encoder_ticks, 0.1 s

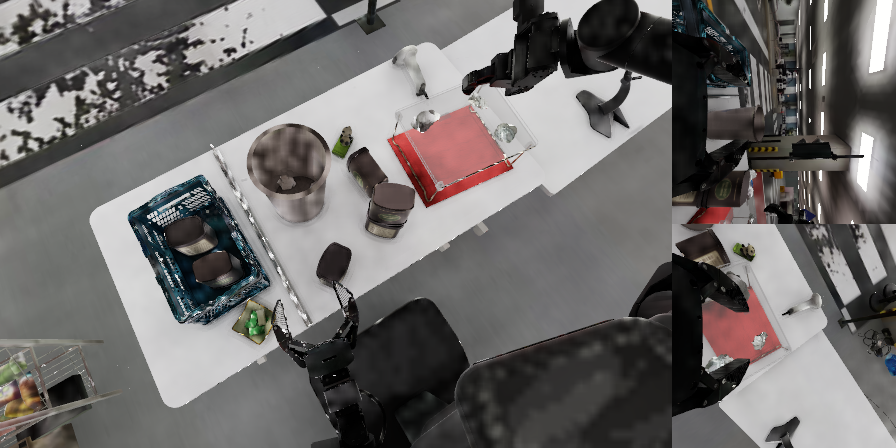R joints 81 -105 -68 -85 -144 32 -52, 490 -508 225, 29 -19 -94, -57 -82 -1, 84. L joints 51 12 -15 -131 -9 -18 9, 317 106 293, 97 -23 5, -22 -97 -5, 97. Camera 208 104 956, 25 -16 -95, -54 -84 0
2975,849,1275,1082,406,2411,1461,84,2631,2190,1873,563,1941,1844,2148,97

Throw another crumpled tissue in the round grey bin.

2983,840,1280,1102,415,2413,1478,85,2631,2190,1873,563,1941,1844,2148,97
